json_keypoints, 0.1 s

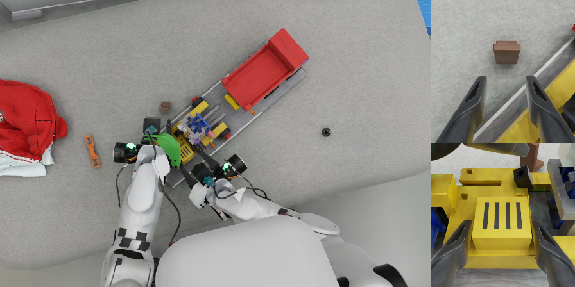R 278 46 45, 84 45 -32, 47 -88 1, 40. L 355 84 57, 74 -25 -62, -30 -95 2, 28. Camera 204 9 1023, 9 -3 -100, -22 -97 1
{"right": {"points": [178.0, -7.6, 83.3, 264.1, 72.5, 44.8, 292.5, 19.6, 45.3]}, "left": {"points": [266.0, 113.5, 131.5, 348.0, 61.1, 57.4, 362.3, 106.7, 56.3]}}

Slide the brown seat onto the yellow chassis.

{"right": {"points": [180.3, -6.0, 82.3, 266.3, 74.4, 43.9, 295.1, 20.5, 44.4]}, "left": {"points": [266.2, 113.7, 131.7, 348.4, 61.8, 57.6, 362.2, 106.3, 56.5]}}
